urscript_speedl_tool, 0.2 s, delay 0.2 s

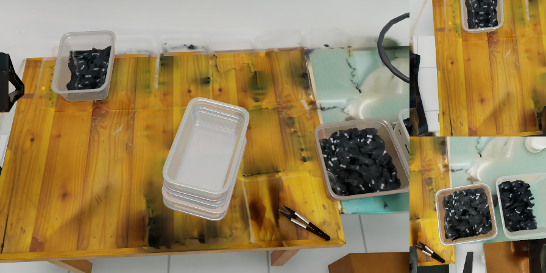R 321 400 272, 1 89 45, 100 -1 -2, 98. L -300 394 280, 1 87 49, 100 0 -3, 98. Camera 707, -2 89 46, 100 2 0

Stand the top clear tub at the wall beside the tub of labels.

speedl(in_tool([-0.048, -0.101, 0.059, 0.20, -0.11, 0.14]), a=5) # right
rq_move(158) # right
speedl(in_tool([-0.026, 0.091, 0.041, -0.07, -0.09, 0.09]), a=5) # left
rq_move(153) # left
